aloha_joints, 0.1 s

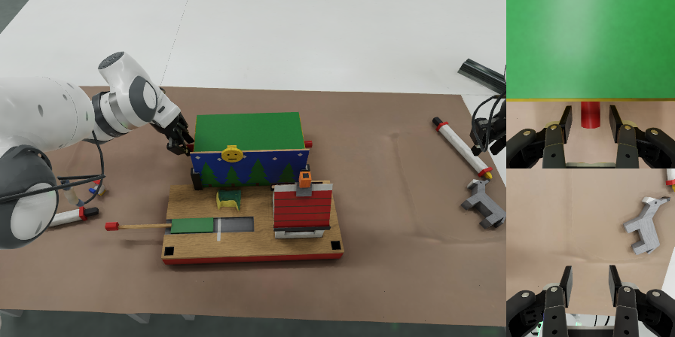R joints 4 -17 -16 -122 -4 106 -12, 462 -509 264, 0 0 -100, 7 -100 0, 40. L joints -28 21 12 -110 -35 133 97, 617 209 49, 3 -36 -93, -100 -8 0, 48. Camera -2 -10 827, 57 2 -82, 4 -100 0
[-0.486, 0.369, 0.213, -1.920, -0.612, 2.320, 1.688, 0.54, 0.064, -0.294, -0.271, -2.127, -0.076, 1.847, -0.218, 0.46]

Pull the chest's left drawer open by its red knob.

[-0.489, 0.369, 0.218, -1.916, -0.600, 2.310, 1.677, 0.07, 0.064, -0.294, -0.271, -2.127, -0.076, 1.847, -0.218, 0.46]
